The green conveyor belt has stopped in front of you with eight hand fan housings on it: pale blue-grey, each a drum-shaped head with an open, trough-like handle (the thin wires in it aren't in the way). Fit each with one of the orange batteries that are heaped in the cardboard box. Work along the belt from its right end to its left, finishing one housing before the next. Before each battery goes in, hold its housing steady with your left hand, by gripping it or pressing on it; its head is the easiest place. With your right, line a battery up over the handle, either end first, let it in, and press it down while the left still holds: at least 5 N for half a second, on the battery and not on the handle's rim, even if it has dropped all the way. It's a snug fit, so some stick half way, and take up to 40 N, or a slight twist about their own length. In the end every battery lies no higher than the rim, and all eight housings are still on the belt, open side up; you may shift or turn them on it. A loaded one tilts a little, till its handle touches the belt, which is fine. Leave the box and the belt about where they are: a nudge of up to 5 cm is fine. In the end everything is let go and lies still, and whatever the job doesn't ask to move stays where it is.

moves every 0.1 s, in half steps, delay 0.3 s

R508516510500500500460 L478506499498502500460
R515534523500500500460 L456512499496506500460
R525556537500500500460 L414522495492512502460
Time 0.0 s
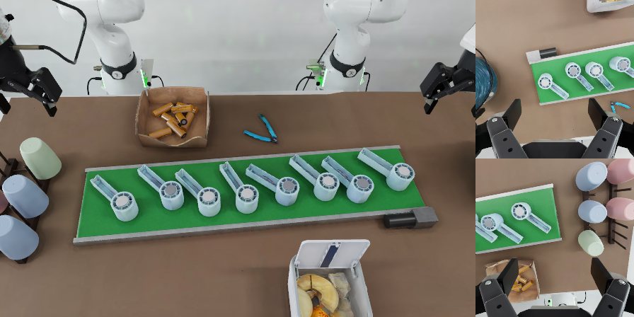C554 R404631372501600501400501507088e402575491 L606627371500600498400500508088e605577490

R532570549498500500466 L380532494490516502460
R536574563496502500481 L352538499486520502460
R538574573496504500490 L340538505484520503460
R537572577 L340538509482522503470
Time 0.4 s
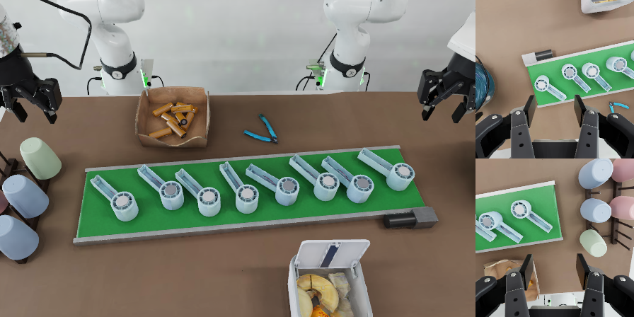C554 R406637373501600503400500506052e402575491 L600628370499600496401500512051e604577490

R537572579494504500500 L343534513480524505485
R537572577494502502500 L347534513478526505495
R535574575494502502500 L349532513478528507500
R536574573494502502500 L349534513478530507500
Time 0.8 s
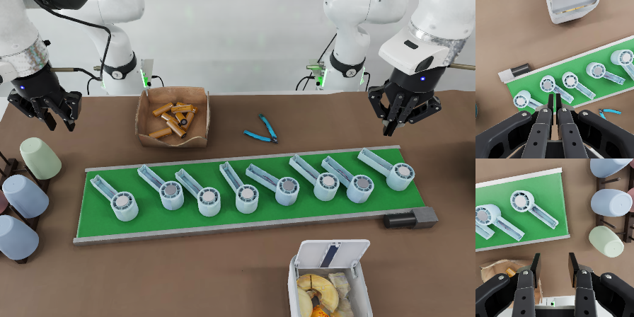C554 R412649380501600504400501506037e402574497 L575635367497599490403499525003e601577491

R534572571494504502500 L349532513480532509500
R532572571494504502500 L350534511480534509500
R532570571494504500500 L348534507480536511500
R532568569494502500500 L344538501480536513500
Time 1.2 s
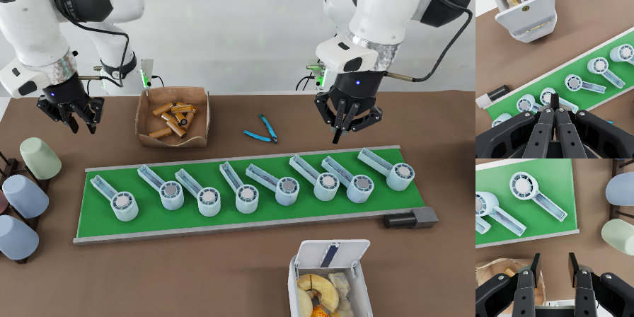C554 R418661389501600503400501506037e402573504 L551641366491598480408500539000e598577492

R532564567494504500500 L340542497479538515500
R528550557494504500500 L336542492481538517500
R522538549494504500500 L336542492483538517500
R513516534494504498500 L334540492483538519500
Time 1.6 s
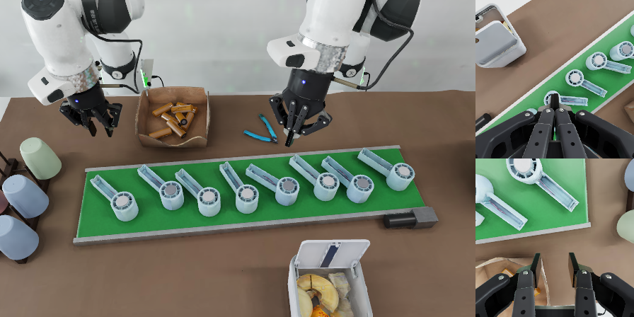C554 R423673397500600503400500505037e402573508 L528646367483595472416501555000e594578492

R507502522494504498500 L332538490483538519500
R503492516494504498500 L328534488485538522500
R504490512494504498500 L326530484487536522500
R504490512494504498500 L323530480487536524500
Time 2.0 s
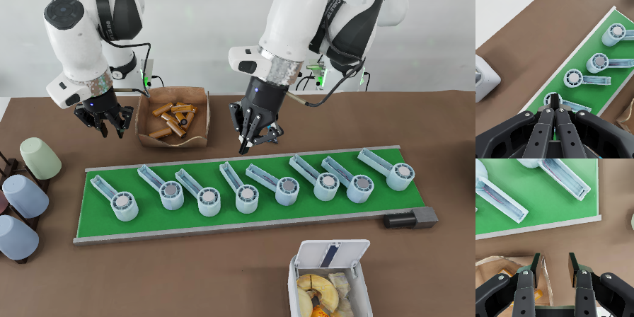C554 R426680402500600503400499505037e402573510 L505653367471590468428501570000e590581486

R504490512494504498500 L321530478489536524500
R504492512 L319530478489534524500
R504492510 L319530478491534524500
R502496506 L317530476491532524500
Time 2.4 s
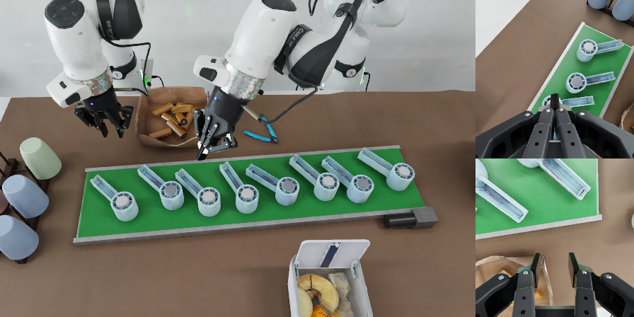C554 R426680402500600503400500506037e402573511 L481659367458585469442501582000e584587477

L317528476491530524500
R498502498 L329538474493526522500
R496504494 L341550473493524522500
R498504494 L379562474493520518500
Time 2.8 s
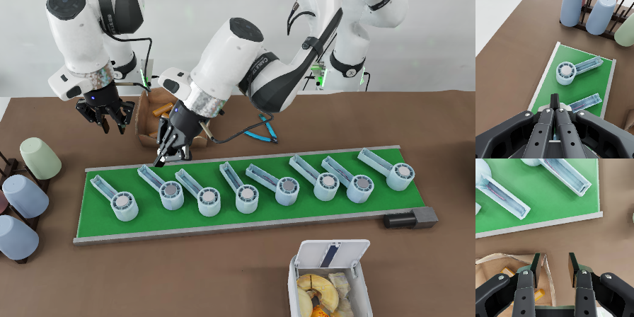C554 R426679404501600500400501507037e401573515 L457666367446580474457500590000e575598466

R500502494 L413570475493516516500
R500502496 L447558476494510512500
R502502496 L467542479494508512500
R500502496 L479514483494504508500
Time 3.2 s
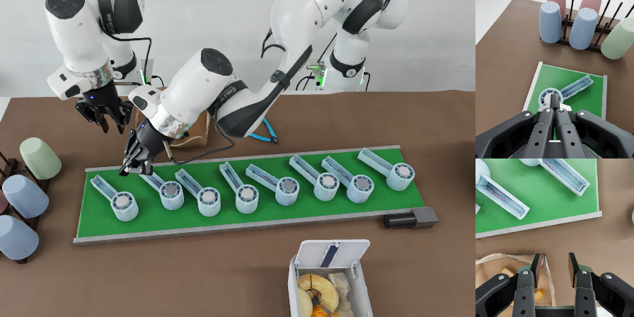C554 R426679404501600500400501507037e401573515 L437675367437575480468498595000e566614458

R500502496 L482496489496504508500
R500502496 L486484492496502506500
R500502496 L488482492496502506500
R500502496 L490484492496502506500
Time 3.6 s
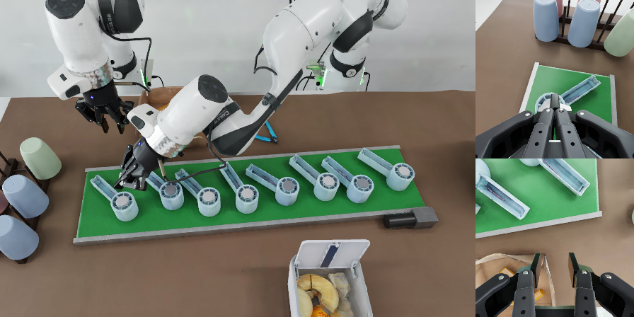C554 R426679404501600500400501507037e401573515 L434685365434573482472499596000e563623455

R500502494 L490488494
R500500494 L492490494
R500498494 L494496496
R500498496 L496500496
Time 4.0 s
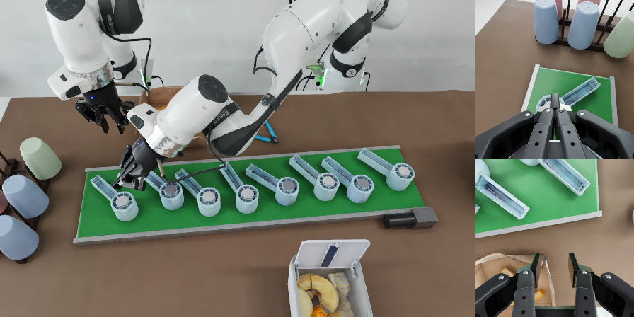C554 R426679404501600500400501507037e401573515 L433683365433572481472499596000e562623455

R500498496 L496502498
hold
hold
hold
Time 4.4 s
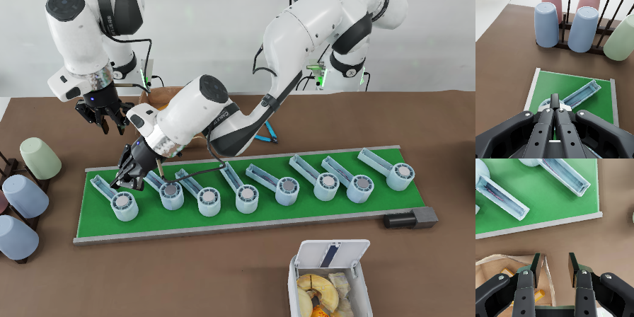C554 R426679404501600501400501507037e401573514 L432682364432571481473500596000e562624455

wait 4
R511504518504478502500 L500512500
R523508537506456504500 L500528500
R532512551508434508500 L500542498
R540514561508422510500 L498552496
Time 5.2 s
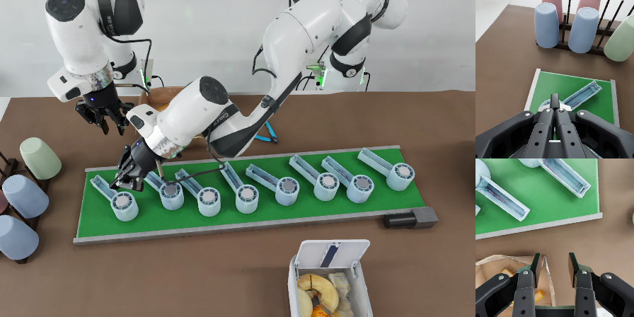C554 R426679403501600500400501506037e401573514 L432683364432570481473500596000e562625454

R536516565506414512500 L498552496
R528516567504410514500 L498546496
R522512567499408516500 L496528498
R518508567497408516500 L496512498
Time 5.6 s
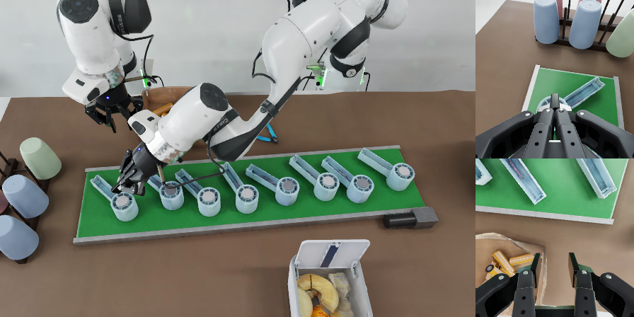C554 R431681408499600504403500474037e401573514 L432688363432571481473500596000e562627454

R516504567495406516500 L496502500
R514502567493406516500 L496496500
R512502564492406514500 L496498500
R512504562488406514500
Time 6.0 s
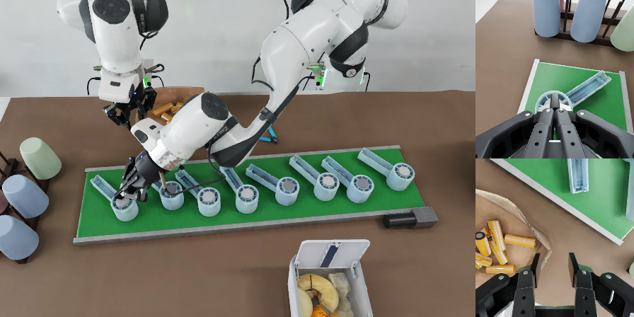C554 R437684415491599505426497433037e401573515 L432693363432571481473500596000e561629453

R514510561486406512500
R514514561486406512500
R514524561484406509500
R514530559484404507500
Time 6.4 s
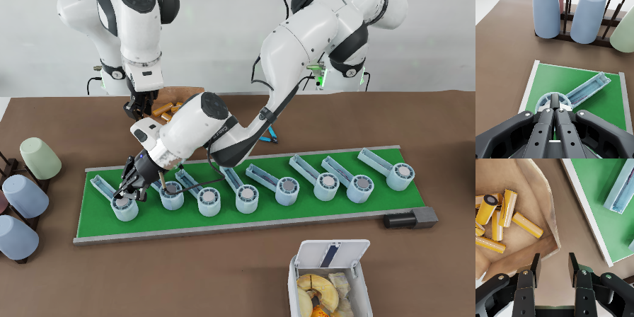C554 R441685422485599499466493406037e398574520 L432692363432571481473500596000e561629453

R510548554482408505500
R508562552482412505500
R501578542486440504500
R497588534490464500500
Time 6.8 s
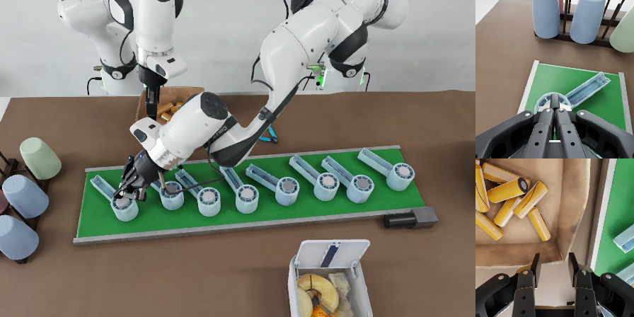C554 R446689428484598487513489402037e394575525 L432693363432570481473500596000e561629453

R493578522494482500500
R496568514496490500500
R496546506
R496528502
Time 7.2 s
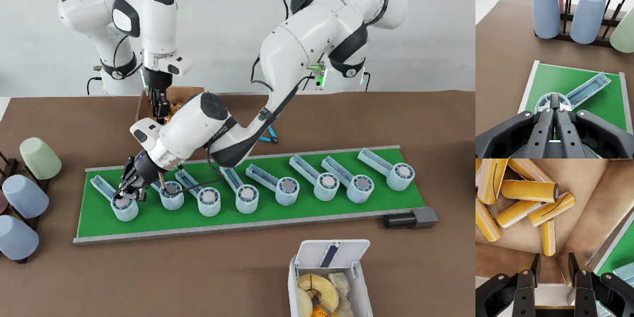C554 R447700433488597477542484411037e392575527 L432693363432570481473500596000e561630453

R498514502
R498506502
hold
hold
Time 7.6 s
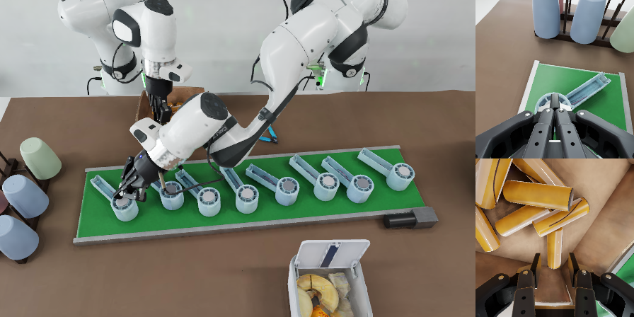C554 R447707434489597478545485412037e395574523 L432693363432570481473500596000e561630453

R498502504
R498502506
R498502506
R498500506
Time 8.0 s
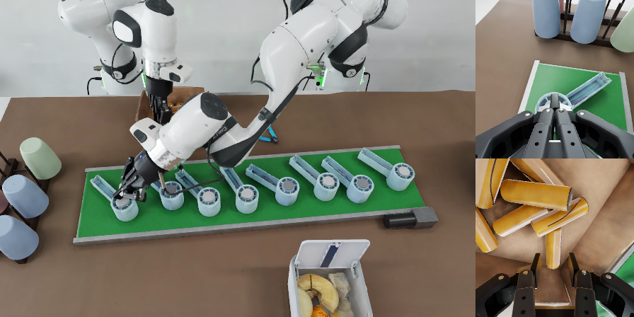C554 R447707433488596476545484412037e395574522 L432693363432570481473500596000e561630453

R500498504
R500496502
R500496502
R500496502
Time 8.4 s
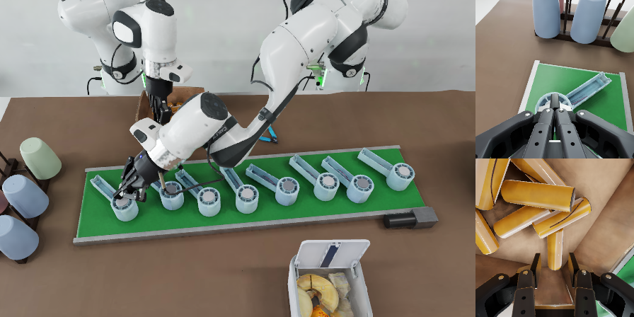C554 R447708434488596476544483412037e395574522 L432693363432570481473500596000e561630453

R502510498 L502506500
R502522496500502500500 L502512498
R502528496 L502514498
R500530496 L502516500
R500530494 L500516500
R502530492 L500516500
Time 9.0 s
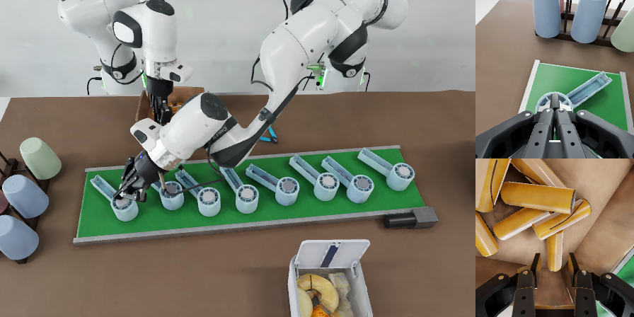C554 R447708434489596475544482412037e395574522 L432693363432571481473500596000e561630453

R502530492 L500516500
R502530492 L500514500
R504528492 L498510502
R504528492 L498506502
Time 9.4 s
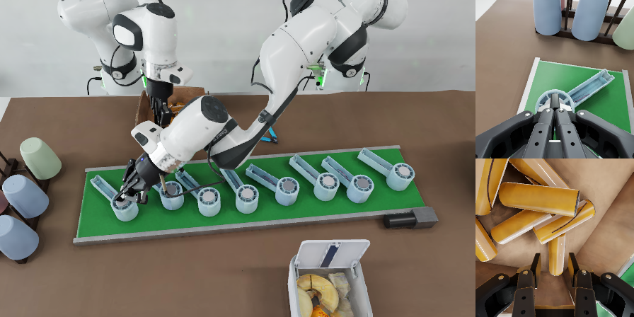C554 R447711434489596474544481412037e397574521 L432695363432571481473500596000e561630453

R504528490 L498506502
R504528490 L500506502
R504524490 L500506502
R504520490 L500506502
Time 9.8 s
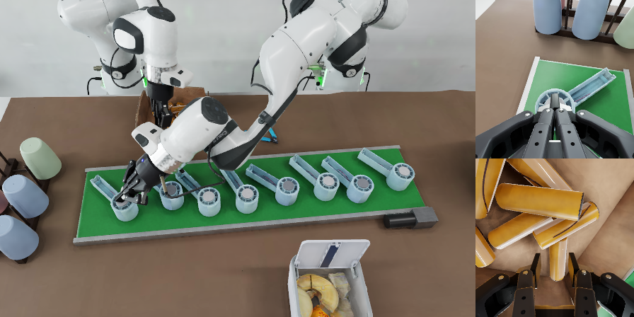C554 R447713434489596474544482412037e399574518 L432696363432571481473500596000e561631453

R504516490 L500506502
R504512490 L500506502
R504510488 L500506502
R506506490 L500506502
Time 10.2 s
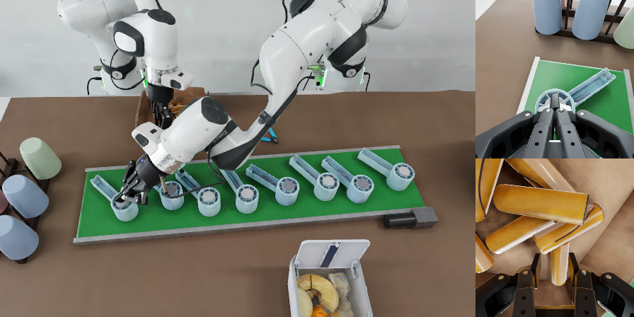C554 R447715434489596474544482412037e401573516 L432696362432571480473500596000e561631453

R504504492 L500506502
R502504496 L500506502
R500504500 L500506502
R498504502 L500506502
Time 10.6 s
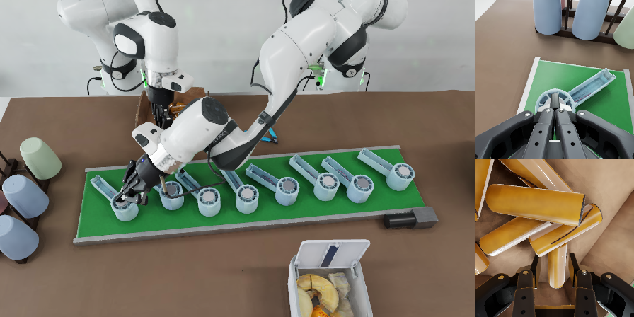C554 R447715433488596475544482412038e402573514 L432696362432570480473500596000e561631453

R498504504 L500506502
R498504504 L500506502
R498504504 L500506502
R498504504 L500506502
R498504504 L500506502
R498504504 L500506502
R498504504 L500506502
R498504504500500500462 L502508502
R498504504500500500462 L502510502
R498504504500500500463 L502512502
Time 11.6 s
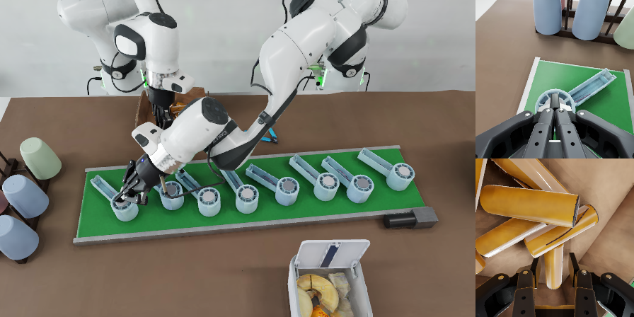C554 R448716432488596475544483412038e402573514 L432696362432570480473500596000e561631453

R496502504500500500478 L504514504
R494476510500500500479 L504516504
R494454512500500500479 L504518504
R489406520 L506520504
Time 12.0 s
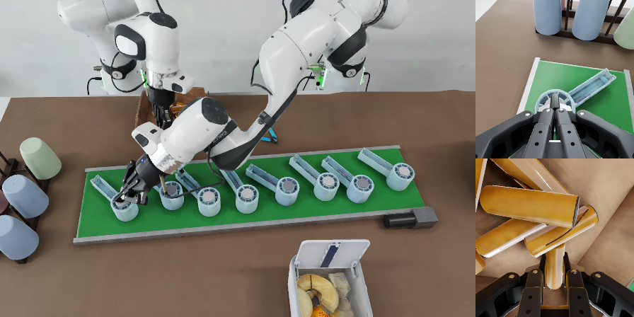C554 R448716432488596475544483412021e402573514 L432696362432570480473500596000e561631453

R487358528500500500490 L506522504
R476324513502518494490 L508522504
R466310503504538488490 L508522504
R447350462509556482490 L508522504
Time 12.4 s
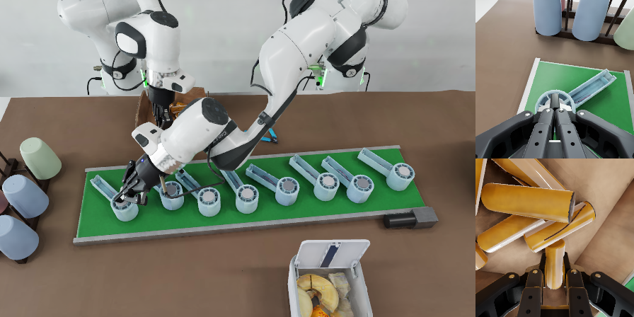C554 R447712432486596477542485411021e400574516 L432696362431570480473500596000e561631453

R436396428515568480490 L508522504
R431446400517578477490 L508522504
R432478384521586477490 L508522506
R440496376521588477490 L508522504
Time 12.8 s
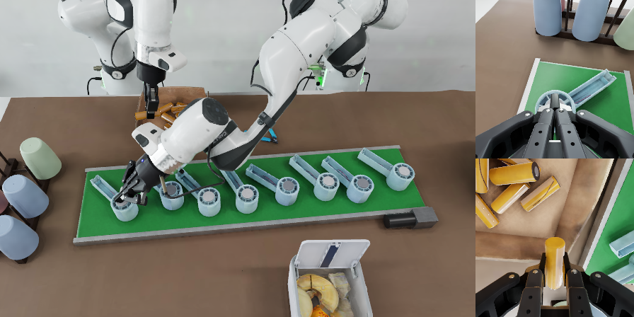C554 R442688427483597480522484404021e390576529 L432696362431570480473500596000e561631453

R446500370519588477490 L508522504
R449496364517584477490 L508522506
R449490360513580474490 L508522506
R459500367511564478490 L508522506
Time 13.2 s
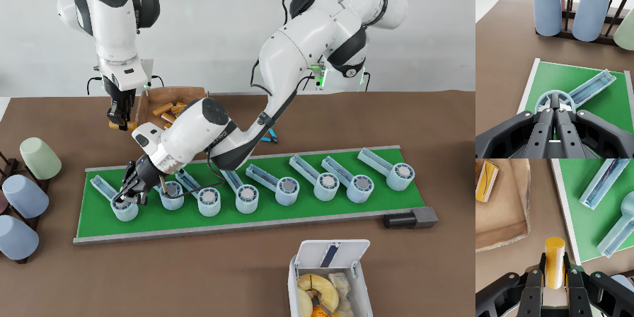C554 R429683409488599491478488403021e395574519 L432696362431570480473500596000e561631453

R468514373507546482490 L508522506
R497536404506526488490 L508522506
R518550429504514490490 L508522506
R533546457502506492490 L508522506
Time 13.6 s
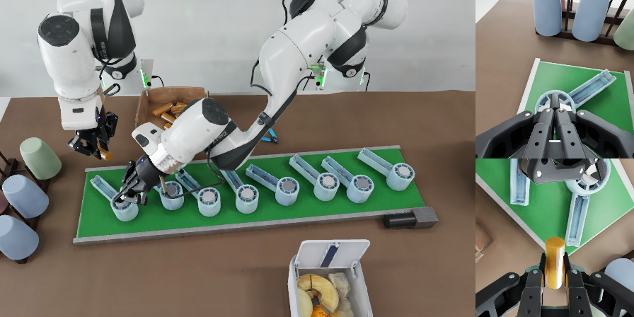C554 R418684387495600498442495419021e402574498 L432696362431570480472500596000e561631453

R535534475500502492490 L508522506
R532508491500502492490 L508522506
R530486501500502490490 L508522506
R528474505498500490490 L508522506
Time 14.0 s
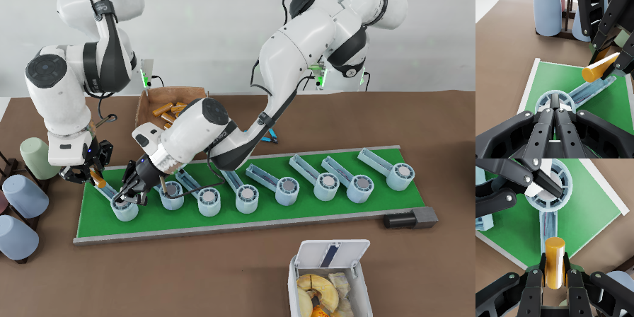C554 R416694375496600500435498424021e406578483 L432696362431570480472500596000e561631453

R528470509498500490490 L508522506
R526472511498500490490 L508522506
R526474511500500490490 L508522506
R522474513500498492490 L508522506
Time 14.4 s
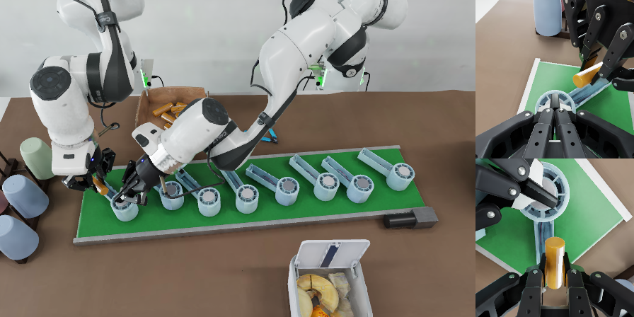C554 R417697373496600501435498424021e407579480 L432696362431569480472500596000e561631453

R512478514 L508522506
R504482514 L508522506
R498490512 L508522506
R494500510 L508522506
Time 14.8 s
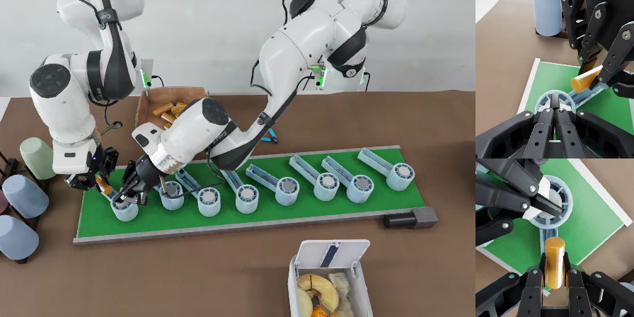C554 R420696373499600500434499425021e407579480 L432696362431569480472500596000e561631453

R494506508 L508522506
R498510506 L508522506
R500508504 L508522506
R502504500 L508522506
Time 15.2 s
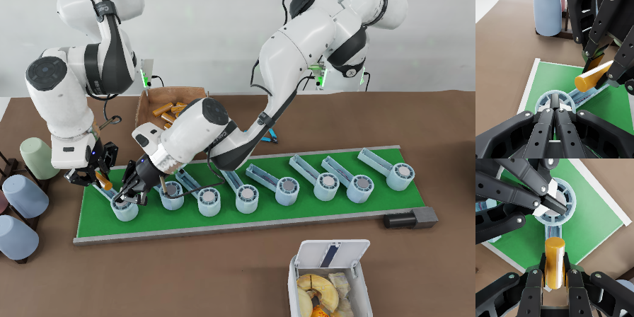C554 R421693374500600501435501424021e407578482 L432696362431569480472500596000e561631453

L508522506
R500500496 L508522506
R500500496 L508522506
R500500496 L508522506
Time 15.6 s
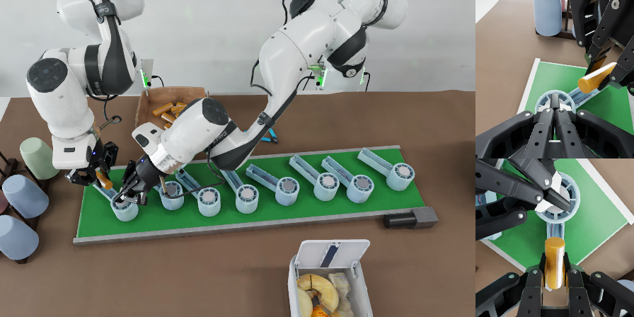C554 R420694375500600501435501424021e407578482 L432696362431569480472500596000e561631453

L508522506
L508522506
L508522506
L508522506
R500510500 L508522506
R502518500 L508522506
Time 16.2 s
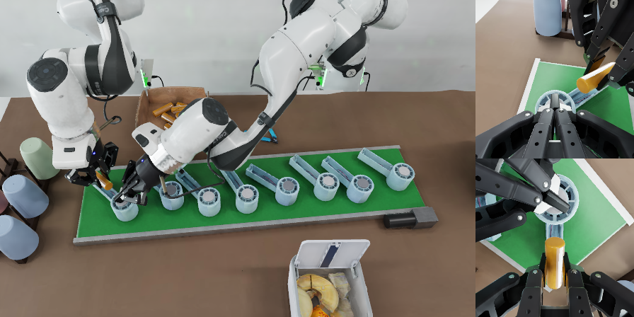C554 R421694374500600501435501424021e407578482 L432696362431569480472500596000e561631453

R502524500 L508522506
R502526498 L508522506
R502526496 L508522506
R502526494 L508522506
R502524494 L508522506
R502520492 L508522506
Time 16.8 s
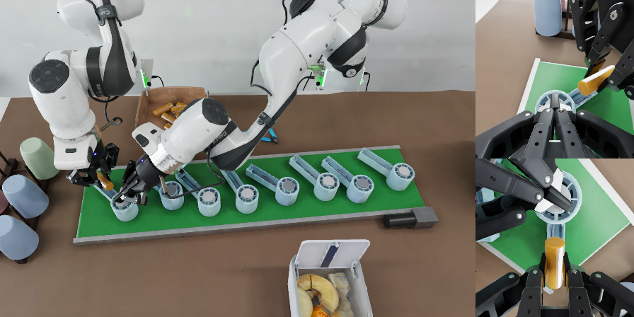C554 R420696375500600500435500424021e407578482 L432696362431569480472500596000e561631453

R502516490 L508522506
R502514490 L508522506
R502512490500500500514 L508522506
R502512490500500500507 L508522506
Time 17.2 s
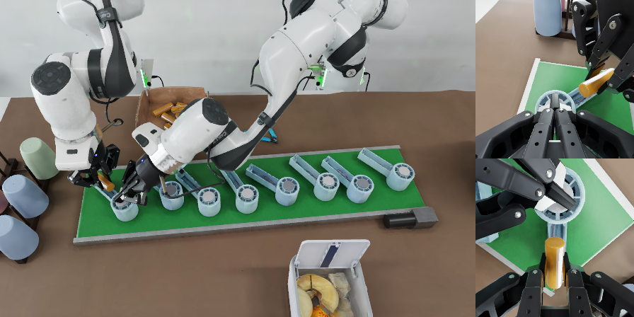C554 R420698376500600500435500424021e407578482 L432696362431569480472500596000e561631453

R502512490500500502507 L508522506
R502508492 L508522506
R502496494 L508522506
R500482494 L508522506
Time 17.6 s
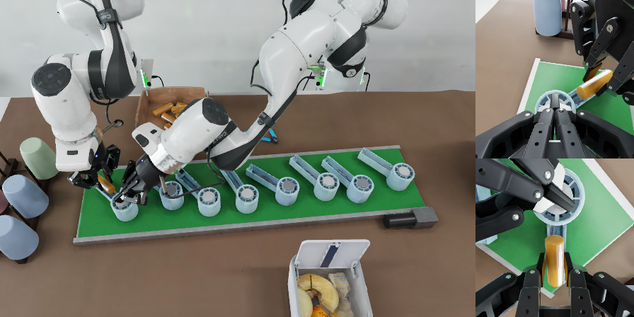C554 R420698375500600500435500424028e407578482 L432696362431569480472500596000e561631453

R494474498 L508522506
R490472506 L508522506
R488476510 L508522506
R488478512 L508522506
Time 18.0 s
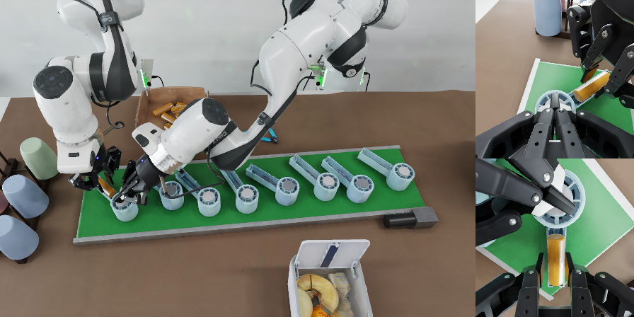C554 R421699375500600500435500424028e407579481 L432696362431569480472500596000e561631453

R488480512502500500472 L508522506
R490482512502500500472 L508522506
R490492512502500500472 L508522506
R492502510502500500487 L508522506
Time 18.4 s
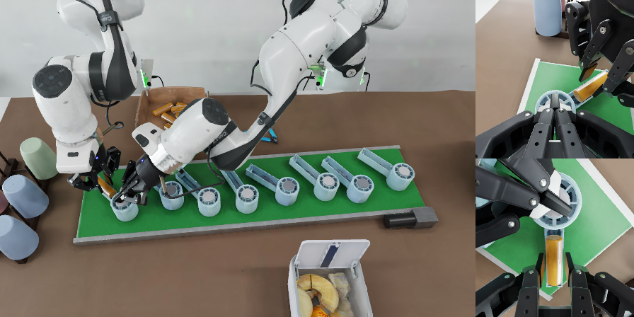C554 R421699374500600499435500424028e407579481 L432696362431569480472500596000e561631453

R492512510 L508522506
R492520510 L508522506
R492526510 L508522506
R492530508 L508522504
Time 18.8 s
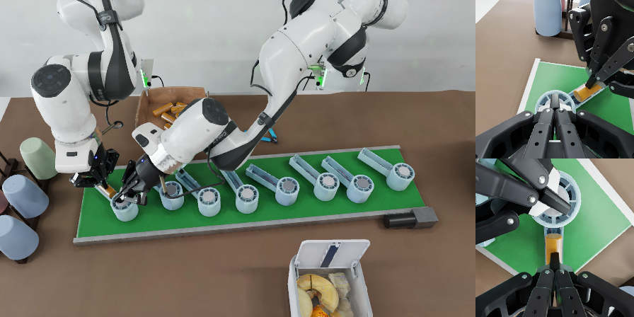C554 R420699375500600499434500424000e407579481 L431696362431569480472500596000e561631453

R494536508 L510522504
R494540508 L510522504
R494546508 L510524504
R494552508 L510524504
R494556510 L510524504
R496562512 L512524504504500494500
R496566514 L512524502504500494500
R496556510 L512522504504500494500
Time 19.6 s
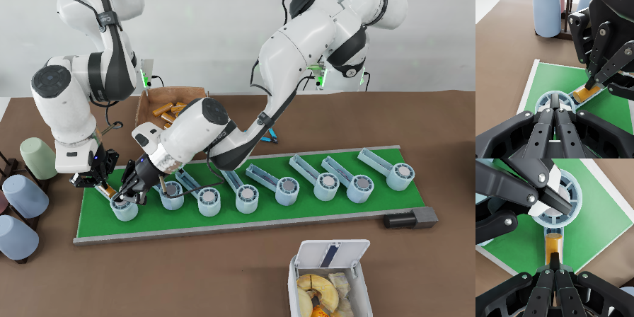C554 R420699375500600499435500424000e407579481 L431696363430569480473500596000e561632453

R500544508 L516526501502500494500
R500544508 L518526501502500494500
R502528504 L518528499502500494500
R502514498 L518528499502500494500
